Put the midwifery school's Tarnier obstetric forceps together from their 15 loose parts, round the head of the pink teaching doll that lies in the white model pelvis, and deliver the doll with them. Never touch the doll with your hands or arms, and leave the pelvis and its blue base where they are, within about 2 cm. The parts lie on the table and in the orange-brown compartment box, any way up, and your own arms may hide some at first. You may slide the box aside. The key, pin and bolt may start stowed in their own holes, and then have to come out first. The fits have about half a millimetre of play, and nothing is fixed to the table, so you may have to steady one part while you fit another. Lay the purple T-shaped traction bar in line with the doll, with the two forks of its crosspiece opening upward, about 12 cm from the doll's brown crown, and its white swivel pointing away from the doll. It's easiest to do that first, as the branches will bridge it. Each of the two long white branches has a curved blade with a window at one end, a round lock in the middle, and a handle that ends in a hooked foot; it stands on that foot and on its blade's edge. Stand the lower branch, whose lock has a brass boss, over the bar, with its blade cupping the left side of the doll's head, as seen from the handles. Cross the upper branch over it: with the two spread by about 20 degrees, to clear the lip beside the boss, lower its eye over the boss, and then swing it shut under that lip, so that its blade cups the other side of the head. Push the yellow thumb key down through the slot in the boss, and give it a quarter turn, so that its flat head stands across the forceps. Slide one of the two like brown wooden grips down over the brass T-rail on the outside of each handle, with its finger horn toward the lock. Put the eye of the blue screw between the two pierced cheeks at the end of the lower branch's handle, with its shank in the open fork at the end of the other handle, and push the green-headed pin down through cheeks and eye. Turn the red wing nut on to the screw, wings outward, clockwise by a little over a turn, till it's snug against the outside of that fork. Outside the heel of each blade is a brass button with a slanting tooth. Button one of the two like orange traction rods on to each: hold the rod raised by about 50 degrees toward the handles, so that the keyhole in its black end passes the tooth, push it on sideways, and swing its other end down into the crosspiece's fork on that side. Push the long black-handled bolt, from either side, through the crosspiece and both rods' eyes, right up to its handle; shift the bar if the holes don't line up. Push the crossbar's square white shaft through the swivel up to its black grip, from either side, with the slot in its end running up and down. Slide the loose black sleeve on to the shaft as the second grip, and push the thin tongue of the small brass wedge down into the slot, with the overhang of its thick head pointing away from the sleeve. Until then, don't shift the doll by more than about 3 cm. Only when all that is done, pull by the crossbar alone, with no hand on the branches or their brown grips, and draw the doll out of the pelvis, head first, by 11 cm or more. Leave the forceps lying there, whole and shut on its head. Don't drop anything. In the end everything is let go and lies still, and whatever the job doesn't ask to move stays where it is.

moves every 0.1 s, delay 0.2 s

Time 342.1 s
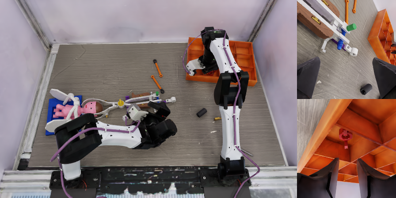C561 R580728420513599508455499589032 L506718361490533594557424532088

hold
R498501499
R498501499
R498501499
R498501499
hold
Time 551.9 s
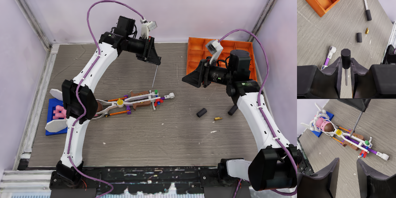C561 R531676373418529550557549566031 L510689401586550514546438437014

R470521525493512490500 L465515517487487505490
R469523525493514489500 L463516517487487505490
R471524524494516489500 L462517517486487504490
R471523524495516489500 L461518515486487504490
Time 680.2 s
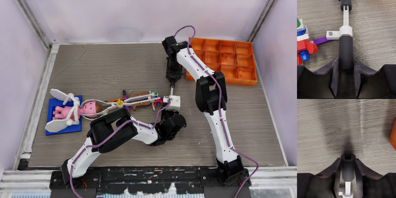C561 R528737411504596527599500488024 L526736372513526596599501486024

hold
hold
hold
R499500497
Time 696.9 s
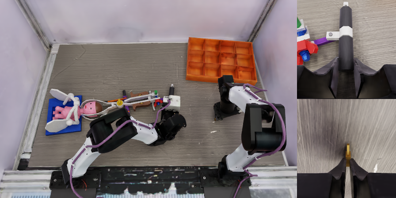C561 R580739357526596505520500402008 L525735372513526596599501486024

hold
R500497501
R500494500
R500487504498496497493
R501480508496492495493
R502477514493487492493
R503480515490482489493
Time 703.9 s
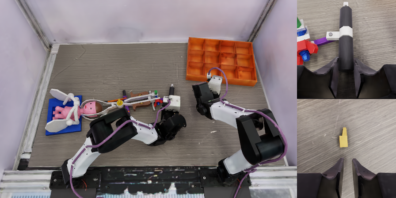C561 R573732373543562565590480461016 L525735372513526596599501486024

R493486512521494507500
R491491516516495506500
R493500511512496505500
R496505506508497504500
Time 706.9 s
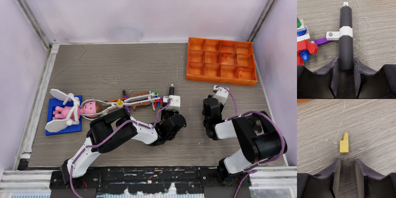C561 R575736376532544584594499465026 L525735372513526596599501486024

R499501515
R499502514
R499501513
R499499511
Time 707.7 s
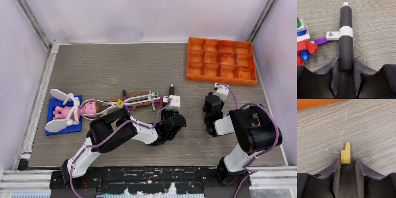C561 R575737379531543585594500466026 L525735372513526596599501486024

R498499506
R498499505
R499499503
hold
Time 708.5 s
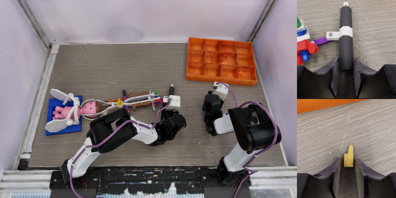C561 R575736381530542586594501466016 L525735372513526596599501486024

R500501499499501500486
R500501499499501500486
R501502497499501500486
R501502498
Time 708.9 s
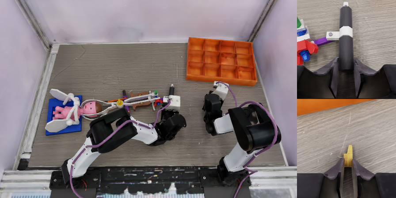C561 R575736382530542586594501466014 L525735372513526596599501486024

R501501498
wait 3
R500498499
R500495499
R500482499
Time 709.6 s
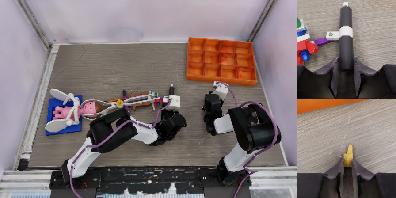C561 R575736381531542585594501466014 L525735372513526596599501486024

R500469499
R491464508499500507490
R482467517497500514490
R474486519492500520490
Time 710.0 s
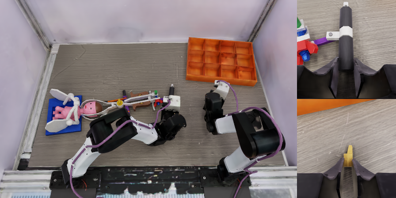C561 R575729382531542586594502465014 L525735372513526596599501486024

R469503516487499524490
R467512511485500527490
R466516510483501528490
R466512508484502529490
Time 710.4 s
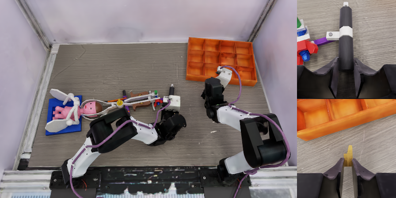C561 R568722391523550583591518463014 L525735372513526596599501486024

R467508508485504529490
R468505505485506528490
R470503504484507528490
R471501502483508527490
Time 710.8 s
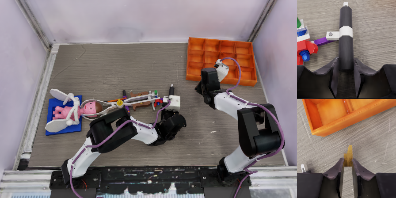C561 R559724395512564575583535457014 L525735372513526596599501486024

R472500501483508527490
R474499499482509526490
R475499498481510525490
R475497496481511525490
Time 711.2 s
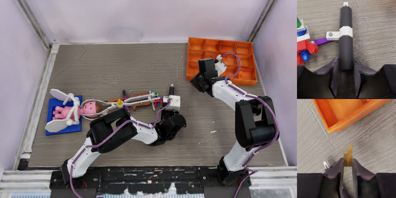C561 R551722399501575566569547445014 L525735372513526596599501486024

R476496495481512524490
R477495493480513524490
R478493493479513523490
R480492493478514522490
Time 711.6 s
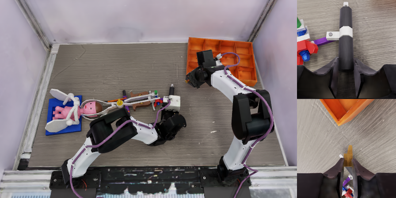C561 R545720400492583555552550431014 L525735372513526596599501486024

R481492492478514521490
R481493490477515521490
R482495488477515520490
R483497488476515520490
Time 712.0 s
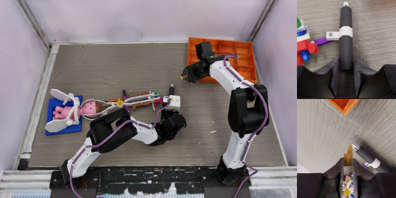C561 R540717402484588544535547419014 L525735372513526596599501486024

R483498489476516519490
R484503489476516519490
R484507489475517518490
R485514489475516518490
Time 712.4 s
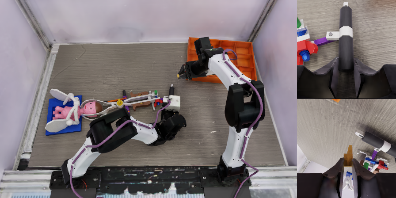C561 R536716401475592530513534407014 L525735372513526596599501486024

R487516491477515516490
R489514492481513514490
R492511493486509511490
R493507494490506509490
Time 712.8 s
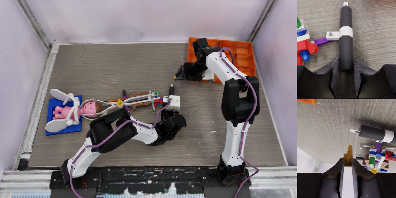C561 R533722400467593516496516401014 L525735372513526596599501486024

R495507495492504507490
R496509495493503506490
R496511495493503506490
R496511495494502506490
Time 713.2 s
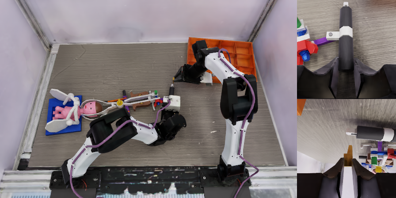C561 R532724400465593513490510401014 L525735372513526596599501486024

R496510495495502506490
R497509494495501505490
R498508493495501505490
R498506492495500505490
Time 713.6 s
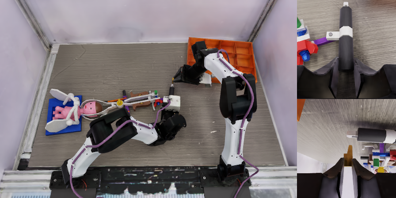C561 R531725400464592513488509401014 L525735372513526596599501486024

R498506492495500505490
R498506491494500504490
R498506491494500504490
R498506492495500504490
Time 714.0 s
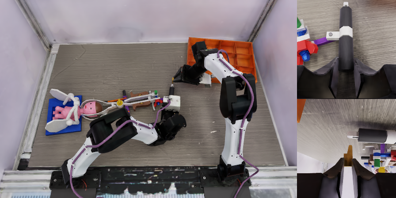C561 R531725400463592513488509401014 L525735372513526596599501486024

R499504493496500503490
R499502495497500501490
R499499498
hold
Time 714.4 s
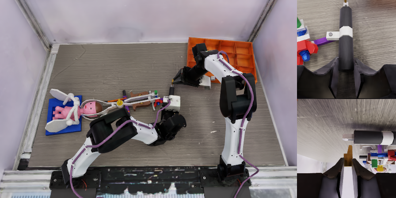C561 R531727399460591509488505401014 L525735372513526596599501486024

hold
R500498501
R499498502
R499498502
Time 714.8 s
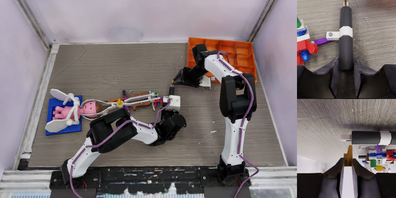C561 R531727398460591508488504401014 L525735372513526596599501486024

R499498502
R499498502
R500498502
R500498502
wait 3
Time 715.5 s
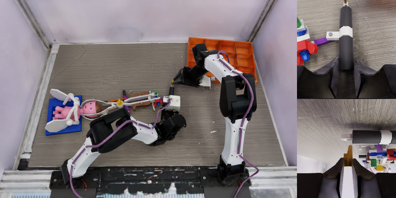C561 R531727399460591509488504401015 L525735372513526596599501486024

hold
R501502500
R501504500
R501506500
R501508499
R501508499
R501508499
R501508499
R501508498
R501508498
R501507497
R501504499
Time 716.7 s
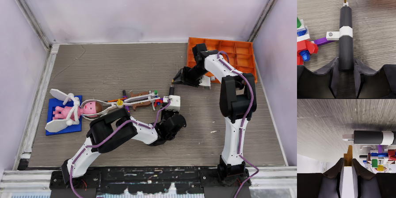C561 R531728399460591509488505401015 L525735372513526596599501486024

hold
hold
hold
R500501500
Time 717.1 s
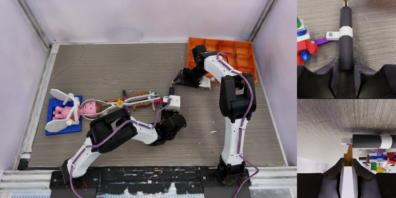C561 R531729398461591509487504401015 L525735372513526596599501486024

R500502500
R500504500
R500505500
R500505500
R500505500
R500503500
R500502500
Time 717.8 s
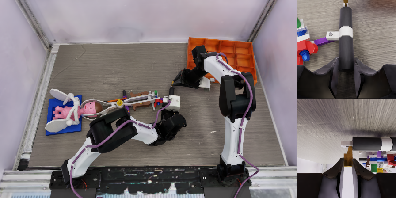C561 R531730398461591509487504401015 L525735372513526596599501486024

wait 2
R500503500
R500505500
R500506500
R500506500
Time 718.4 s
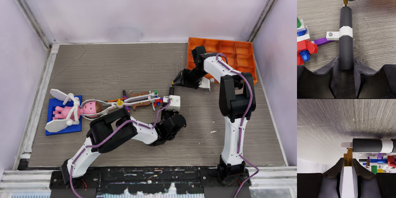C561 R531731398461591509487504401015 L525735372513526596599501486024

R500505500
R500506500
R500504500
R500503500
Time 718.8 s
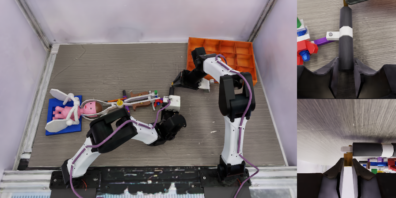C561 R531733398461591509487504401015 L525735372513526596599501486024

hold
hold
hold
R500500499500500500514 L500500499500500500514
R500500499500500500505 L500500499500500500514
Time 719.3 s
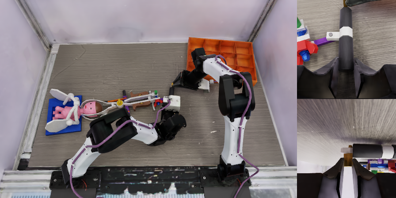C561 R531734399461591509487504401015 L525735372513526596599501486024

L500500500500501500511
hold
hold
L502501498
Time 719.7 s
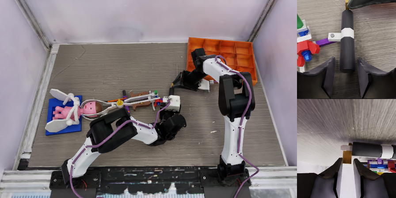C561 R531734398461591509487504401020 L525735373512525596599501488037

L501502498
L501502498
L501501499
R501497500 L502499496
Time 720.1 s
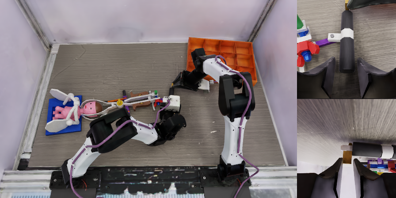C561 R531734398461591509487504401020 L525735372512526596599501487037

R502495500 L501498494
R504486498500499500500 L498491489
R507478497501498500500 L496484485
R504468494503491497500 L491466489499500500500
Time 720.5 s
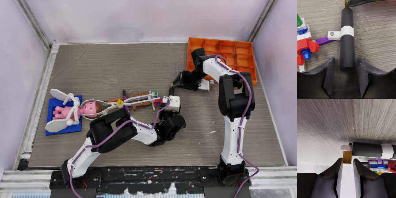C561 R531734398461591509487504401020 L524736372513526596599502486037

R500457492506484495500 L485453496498500500500
R496457492508480494500 L477451504497499501500
R495464490508480494500 L472458508496500502500
R494473486507480494500 L467470511495500505500
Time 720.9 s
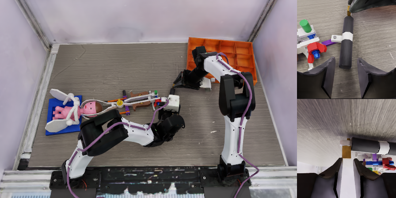C561 R532729398463593507496506400020 L523721368516525595599498484037

R494481487505484495500 L472491508494500507500
R494482490506485495500 L469496505494501508500
R494482492507484495500 L466496504494502508500
R493483493507483495500 L458491505494503507500
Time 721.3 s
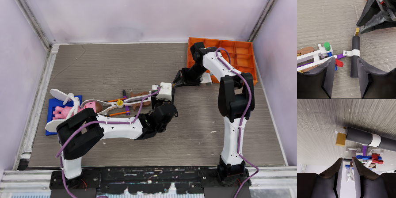C561 R531726394466594503511508401020 L517710371516526595599496484037

R494483495507485496500 L466489506496502505500
R494486494506485496500 L466490504496502504500
R495489493506484495500 L465496501495503505500
R495490492506483494500 L457501499494504506500
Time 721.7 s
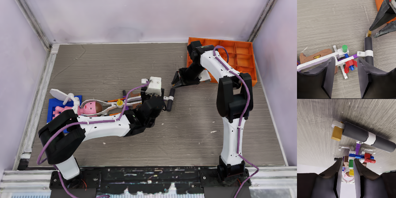C561 R529725392469595503526511404020 L506703373517528594598496483037

R494491494505486495500 L463501501495503505500
R495492494505485496500 L465500498496503504500
R496494494504484495500 L465504495496504505500
R496495493505483495500 L457509492495505506500
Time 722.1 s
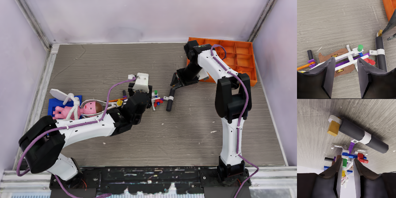C561 R527724390472596502538513409020 L494699373519530593598497481037

R496496495504486495500 L464508495495504505500
R496499493503485495500 L466507493496504504500
R497499493503484495500 L468510490496505504500
R497499493503482495500 L460517485495505505500
